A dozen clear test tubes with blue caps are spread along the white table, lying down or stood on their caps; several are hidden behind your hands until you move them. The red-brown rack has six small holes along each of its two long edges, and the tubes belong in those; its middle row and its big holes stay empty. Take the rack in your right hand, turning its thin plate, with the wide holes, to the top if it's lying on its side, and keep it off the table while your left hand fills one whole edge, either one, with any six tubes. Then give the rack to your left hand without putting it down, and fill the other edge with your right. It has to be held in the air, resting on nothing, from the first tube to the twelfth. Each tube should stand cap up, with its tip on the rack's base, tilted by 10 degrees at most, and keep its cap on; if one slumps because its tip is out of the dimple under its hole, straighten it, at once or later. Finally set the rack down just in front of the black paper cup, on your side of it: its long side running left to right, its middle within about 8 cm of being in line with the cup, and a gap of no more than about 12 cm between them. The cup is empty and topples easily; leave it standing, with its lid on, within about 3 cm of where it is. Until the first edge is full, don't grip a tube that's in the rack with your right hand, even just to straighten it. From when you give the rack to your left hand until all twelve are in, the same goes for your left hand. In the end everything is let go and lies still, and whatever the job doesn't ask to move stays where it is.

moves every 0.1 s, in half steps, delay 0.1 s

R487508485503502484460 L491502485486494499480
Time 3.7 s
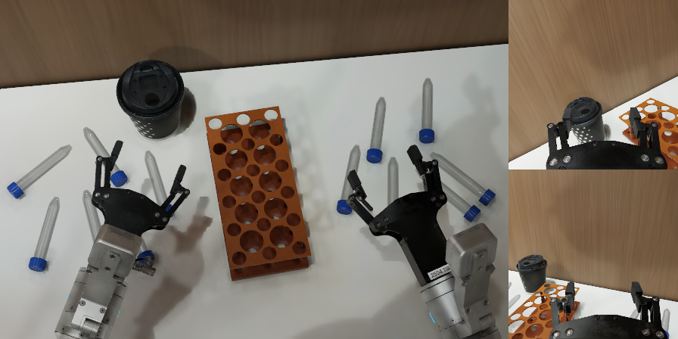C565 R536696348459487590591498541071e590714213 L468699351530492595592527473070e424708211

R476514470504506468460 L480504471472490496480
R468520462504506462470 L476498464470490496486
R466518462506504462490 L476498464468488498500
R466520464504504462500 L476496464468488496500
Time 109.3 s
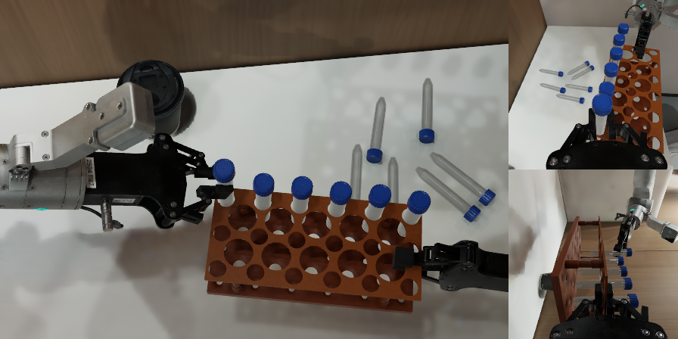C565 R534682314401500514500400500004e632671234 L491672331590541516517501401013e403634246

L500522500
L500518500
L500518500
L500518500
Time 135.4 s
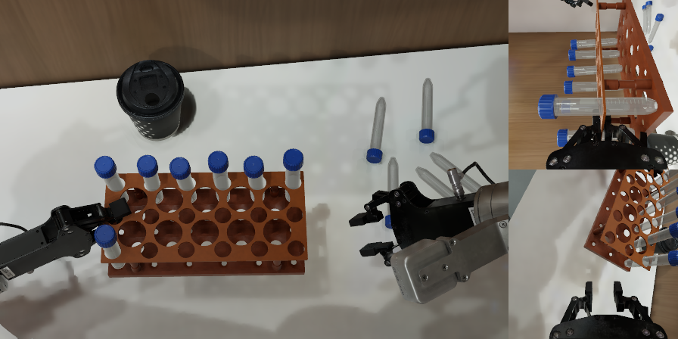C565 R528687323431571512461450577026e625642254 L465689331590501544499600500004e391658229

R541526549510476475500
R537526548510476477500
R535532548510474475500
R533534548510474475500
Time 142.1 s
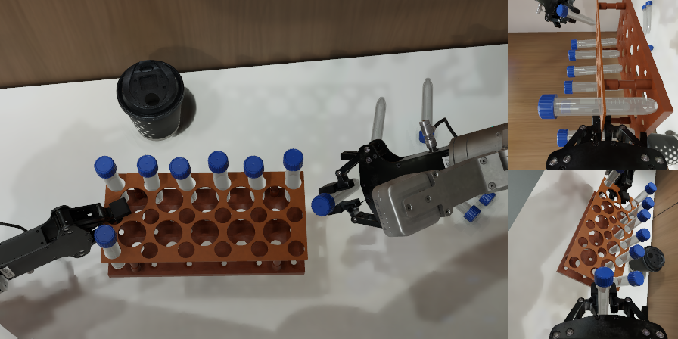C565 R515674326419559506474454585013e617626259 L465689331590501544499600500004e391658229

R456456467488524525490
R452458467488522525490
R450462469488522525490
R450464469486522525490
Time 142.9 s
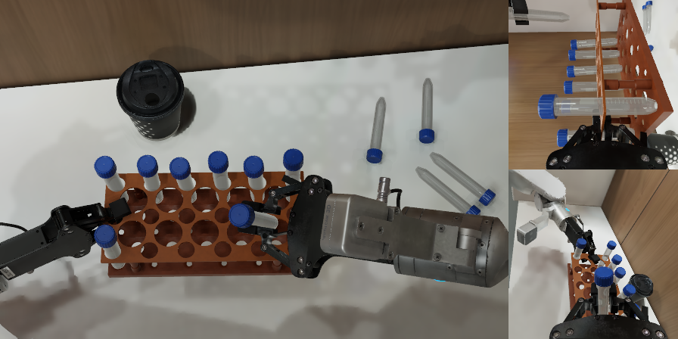C565 R494659316409529531522470593013e621631256 L465689331590501544499600500004e391658229

R433500482486522525490
R431504488486520525490
R438518496487518521490
R450520501489516517490
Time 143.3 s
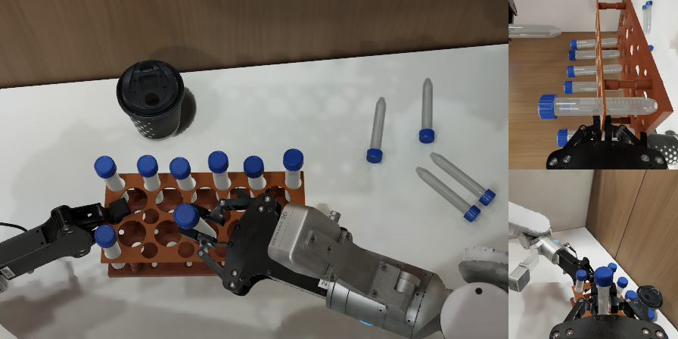C565 R481659315412516544541484590013e616636262 L465689331590501544499600500004e391658229

R460520501491512515490
R476512498493506510490
R484514505496506506490
R483510509495508508490
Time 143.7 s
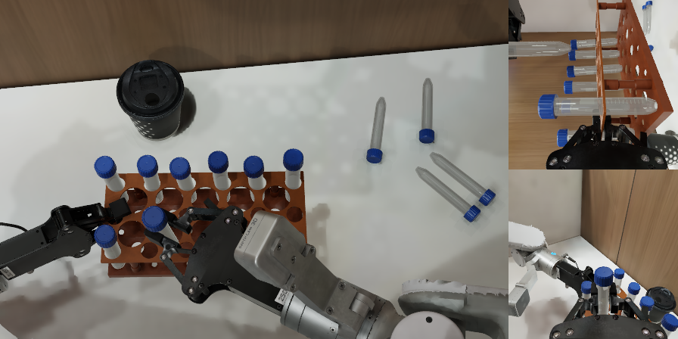C565 R475662316414511549549492587013e610640268 L465689331590501544499600500004e391658229

R482514505495506508490e481528513
R486510505496506506490e485526511
R490510507496506506490
R488508505498504506490
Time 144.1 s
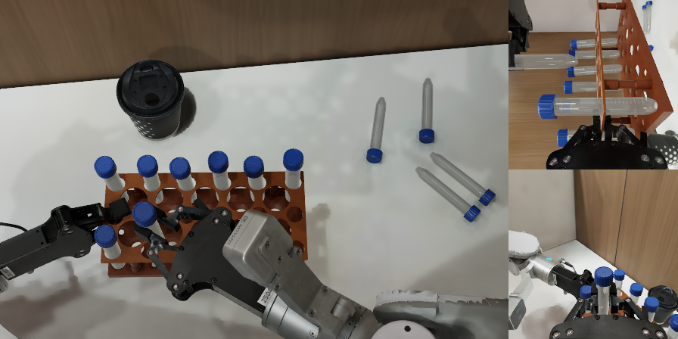C565 R473664317415509553553496585013e607644270 L465689331590501544499600500004e391658229

R488510505498504506490
R490508505498504504490
R494506504
hold
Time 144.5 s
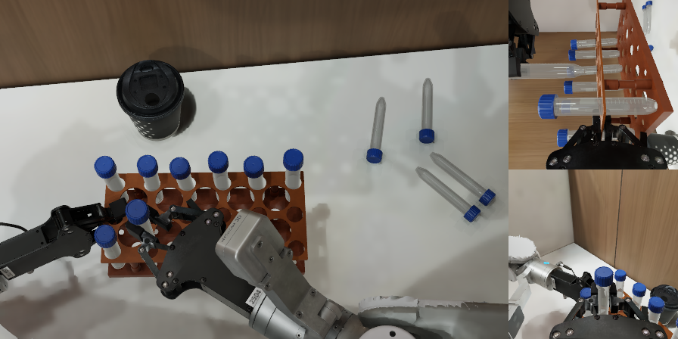C565 R471666318417507555555499584013e604646271 L465689331590501544499600500004e391658229

hold
hold
R500508502
R498516502
R498532502
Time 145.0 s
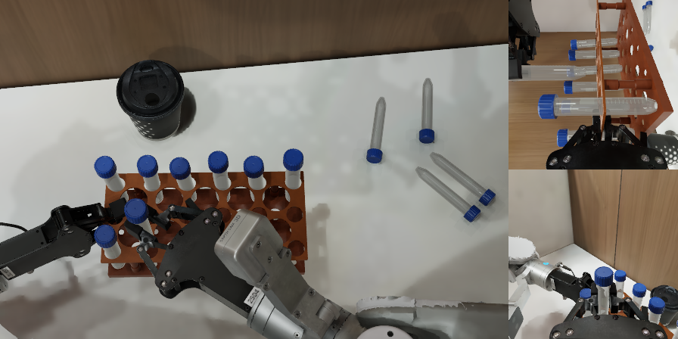C565 R471667319417507555555499583013e603647271 L465689331590501544499600500004e391658229

R500542500
R500546500
R500540500
R500528498
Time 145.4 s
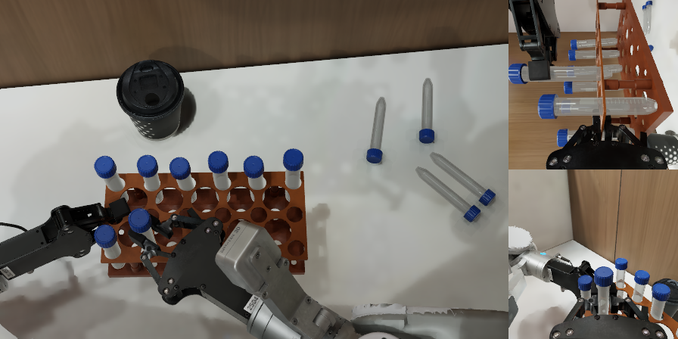C565 R470674319417507555555499583013e602650272 L465689331590501544499600500004e391658229

R500522498
R498520500
R500520500e498520498
R500516500e500518498
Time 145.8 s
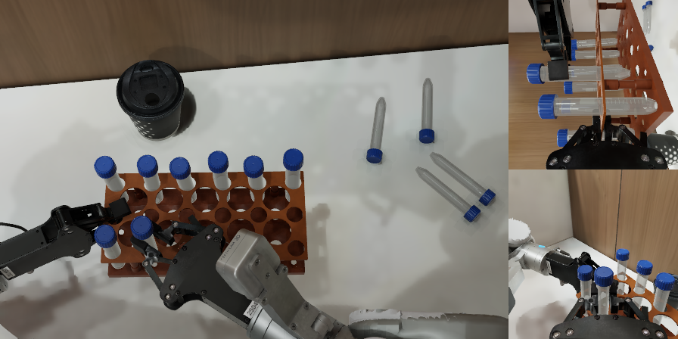C565 R470678319417507555555499583013e602652272 L465689331590501544499600500004e391658229

R502516500
R502516502
R500518500
R500512498
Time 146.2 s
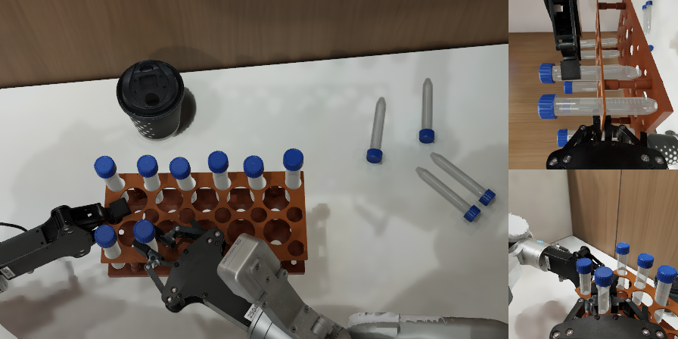C565 R471681319417507555555499583013e602655271 L465689331590501544499600500004e391658229

R500504498500500500514
R500500500500500500514
R500502500500500500512
hold
